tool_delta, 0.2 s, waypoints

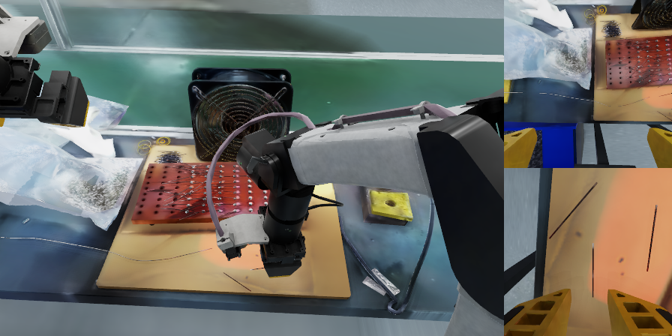R 35 529 312, -11 99 -2, -16 1 99, 29. L -277 266 358, 1 90 44, 100 0 -3, 94. Camera 573, 0 71 71, 100 0 0

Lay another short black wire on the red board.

R504501517500502499501 L500500500
